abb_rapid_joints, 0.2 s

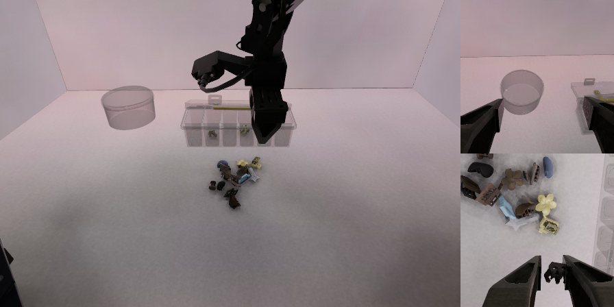R joints 41 19 23 -11 41 -39, 307 -40 92, 16 1 -99, 99 1 16, 17. L joints -5 -55 61 -5 19 0, 270 268 335, 90 -12 -42, -9 -99 10, 69. Camera -101 11 337, 81 1 -59, 1 -100 -1
T_ROB_R: MoveAbsJ [41.4,19.4,23.2,-11.1,40.5,-38.9], vmax, fine, tool0;
T_ROB_R: g_MoveTo 16.7;
T_ROB_L: MoveAbsJ [-5.0,-55.2,60.6,-5.0,19.2,-0.2], vmax, fine, tool0;
T_ROB_L: g_MoveTo 68.8;

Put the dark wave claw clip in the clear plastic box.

T_ROB_R: MoveAbsJ [38.0,22.6,18.9,-15.0,39.8,-39.1], vmax, fine, tool0;
T_ROB_R: g_MoveTo 9.6;
